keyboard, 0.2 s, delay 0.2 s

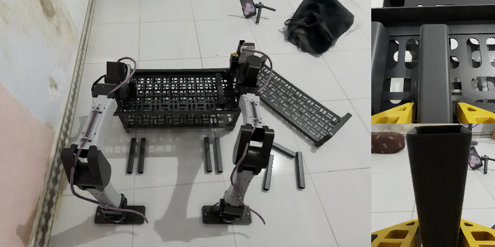R 241 624 722, -4 10 99, 100 0 4, 24. L -235 694 585, -2 73 69, 100 0 3, 31. Camera 940, 1 86 51, 100 -2 0

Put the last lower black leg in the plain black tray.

R> x8 L> x1
